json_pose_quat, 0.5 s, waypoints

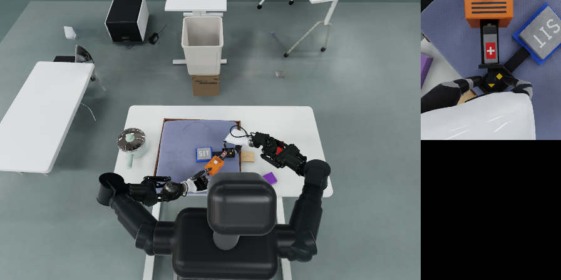R 467 -27 168, -21 17 -96, 62 78 0, 29, tips 9 154 164, 7 199 172, -6 152 121, -27 157 118, -48 161 114. L 351 62 161, 76 -61 21, 16 -14 -98, 41, tips 37 121 189, 41 177 195, 43 128 145, 61 132 143, 79 133 137. Camera -109 29 1241, 50 3 -86, 4 -100 -1
{"right": {"position": [0.467, -0.027, 0.168], "rotation": [0.130, -0.327, -0.935, -0.047], "gripper": 0.029, "thumb": [0.009, 0.154, 0.164], "index": [0.007, 0.199, 0.172], "middle": [-0.006, 0.152, 0.121], "ring": [-0.027, 0.157, 0.118], "little": [-0.048, 0.161, 0.114]}, "left": {"position": [0.351, 0.062, 0.161], "rotation": [0.334, -0.273, 0.565, -0.703], "gripper": 0.041, "thumb": [0.037, 0.121, 0.189], "index": [0.041, 0.177, 0.195], "middle": [0.043, 0.128, 0.145], "ring": [0.061, 0.132, 0.143], "little": [0.079, 0.133, 0.137]}}

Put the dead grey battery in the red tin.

{"right": {"position": [0.446, -0.004, 0.206], "rotation": [0.131, -0.327, -0.935, -0.048], "gripper": 0.035, "thumb": [0.009, 0.155, 0.164]}, "left": {"rotation": [0.333, -0.274, 0.566, -0.703], "gripper": 0.000, "index": [0.041, 0.176, 0.195]}}
